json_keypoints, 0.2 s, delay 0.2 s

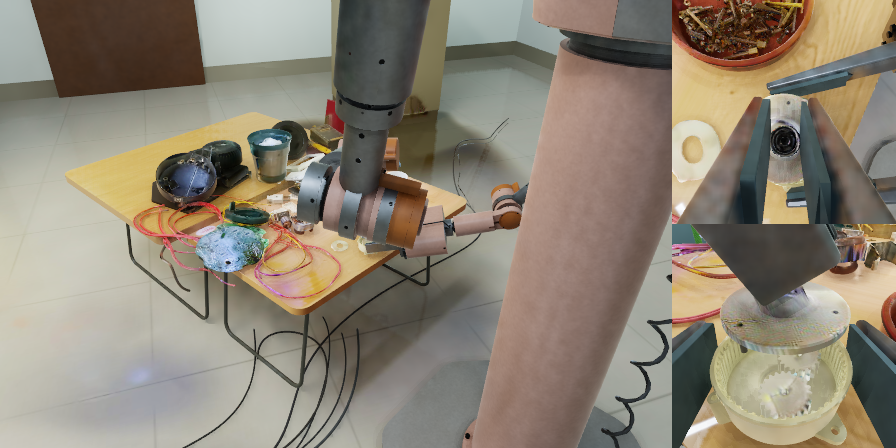R 419 -46 29, 78 56 -27, 58 -81 0, 52. L 427 -39 69, 24 -53 -81, -91 -42 0, 12. Camera -161 687 653, 58 -62 -53, -73 -69 0
{"right": {"points": [324.7, -113.3, 61.5, 397.8, -16.9, 28.8, 439.7, -75.6, 29.0]}, "left": {"points": [398.4, 24.3, 166.4, 412.9, -45.9, 68.8, 441.6, -32.6, 68.7]}}

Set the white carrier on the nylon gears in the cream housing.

{"right": {"points": [322.3, -114.4, 59.4, 396.6, -20.2, 25.8, 435.6, -74.6, 26.1]}, "left": {"points": [394.5, 24.1, 156.3, 411.3, -45.3, 58.9, 435.7, -33.8, 58.7]}}
